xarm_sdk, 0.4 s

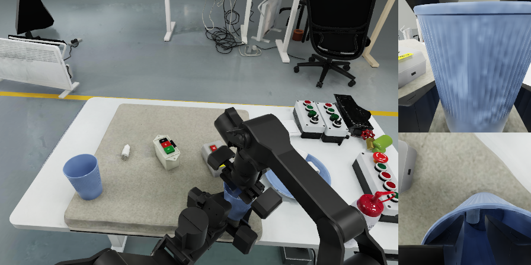R 384 -32 62, 17 2 -98, -70 -70 -14, 21. L 373 -32 39, 79 -60 -12, -60 -80 0, 64. Camera -1 38 605, 74 6 -67, 9 -100 2
right.set_servo_cartesian([383.9, -32.3, 61.9, -172.1, -6.3, -45.5])
right.set_gripper_position(212)
left.set_servo_cartesian([372.7, -31.9, 39.0, 178.5, -83.2, -35.6])
left.set_gripper_position(631)

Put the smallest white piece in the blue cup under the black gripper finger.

right.set_servo_cartesian([378.0, -32.4, 96.9, -167.5, -7.8, -46.0])
right.set_gripper_position(221)
left.set_servo_cartesian([372.8, -31.8, 39.0, 178.6, -83.2, -35.6])
left.set_gripper_position(528)
